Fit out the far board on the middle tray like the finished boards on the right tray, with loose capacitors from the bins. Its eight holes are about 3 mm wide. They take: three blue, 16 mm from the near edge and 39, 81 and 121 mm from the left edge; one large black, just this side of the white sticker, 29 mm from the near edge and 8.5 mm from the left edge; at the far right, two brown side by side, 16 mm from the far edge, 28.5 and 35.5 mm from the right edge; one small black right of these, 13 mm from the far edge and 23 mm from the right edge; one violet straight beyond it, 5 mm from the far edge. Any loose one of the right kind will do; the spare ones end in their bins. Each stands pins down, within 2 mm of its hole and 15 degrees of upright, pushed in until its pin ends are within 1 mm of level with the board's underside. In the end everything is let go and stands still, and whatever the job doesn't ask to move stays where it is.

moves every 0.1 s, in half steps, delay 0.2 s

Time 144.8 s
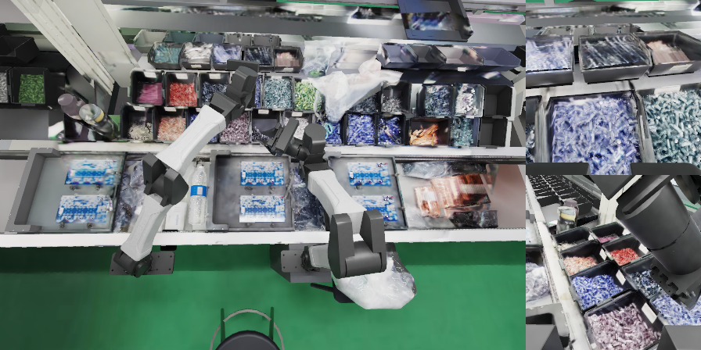C572 R508671339413515546542477588024 L499678381518555582598493483002

R446530444510452513500 L482400497526532496498
R449532437511450510500 L483404492527532498498
R454538430509450506500 L483402487528532497498
R459542426510450505500 L482398486531532497498
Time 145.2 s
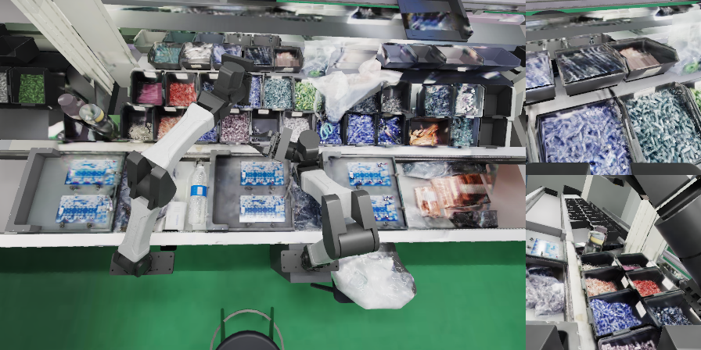C572 R500671335404501528526464590024 L499675380536551578593490464002

R460542431507456503500 L477394486535532495498
R461544437499464498500 L475394483535530495498
R465536456493474497500 L473402479536530497498
R471524473493484497500 L475408478536530497498
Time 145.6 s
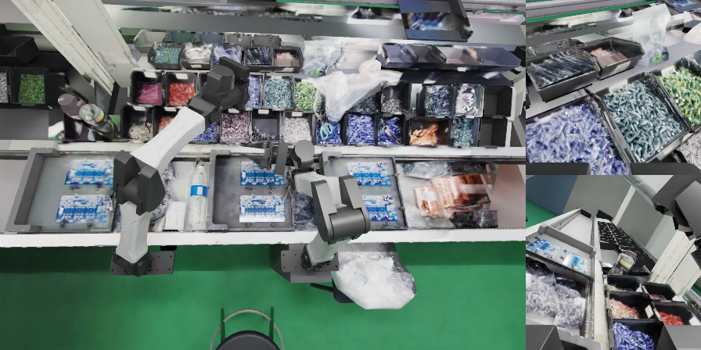C572 R494674326400495507509453588024 L499674376554546571582489444002

R482520486493490497500 L474416474537530496498
R489518493493494497500 L473422472537528496498
R493514497496494498500 L472424470538526497498
R494512499 L472424470540526496498
